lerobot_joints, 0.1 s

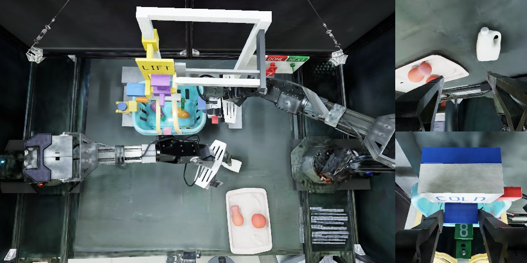R joints -36 1 26 44 32 -67, 195 -56 168, 2 68 -73, -100 0 -3, 43. L joints 4 32 -8 -26 40 -134, -24 -113 91, -27 -48 -84, 89 -46 -2, 59. Camera 1 -1 899, 14 -3 -99, 0 -100 3
{"right_j1.pos": -36.0, "right_j2.pos": 1.2, "right_j3.pos": 25.7, "right_j4.pos": 44.3, "right_j5.pos": 32.3, "right_j6.pos": -67.4, "right_grip.pos": 72, "left_j1.pos": 3.9, "left_j2.pos": 32.2, "left_j3.pos": -7.9, "left_j4.pos": -25.9, "left_j5.pos": 40.0, "left_j6.pos": -133.9, "left_grip.pos": 98}

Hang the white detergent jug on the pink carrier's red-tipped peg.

{"right_j1.pos": -36.0, "right_j2.pos": 1.2, "right_j3.pos": 25.6, "right_j4.pos": 44.1, "right_j5.pos": 32.3, "right_j6.pos": -67.4, "right_grip.pos": 0, "left_j1.pos": 5.4, "left_j2.pos": 36.0, "left_j3.pos": -12.4, "left_j4.pos": -26.5, "left_j5.pos": 39.7, "left_j6.pos": -135.3, "left_grip.pos": 99}
